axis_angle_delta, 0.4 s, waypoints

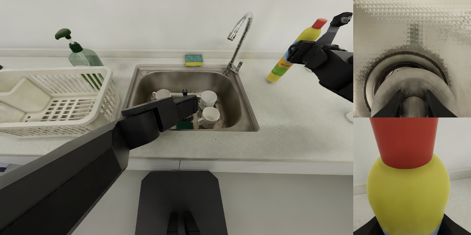R 676 -469 165, 94 -22 -27, -22 -97 0, 47. L 623 -40 -195, 28 3 -96, 12 -99 0, 28. Base. Camera 220 24 413, 51 -1 -86, -2 -100 0

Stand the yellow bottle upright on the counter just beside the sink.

right position: -3.8 2.8 -0.3; rotation: -0.24 0.85 0.47 0.4; gripper: 4.0
left position: 0.1 0.3 -0.1; rotation: -0.32 -0.16 -0.93 0.2; gripper: 0.0
base: 0.0 0.0 0.0
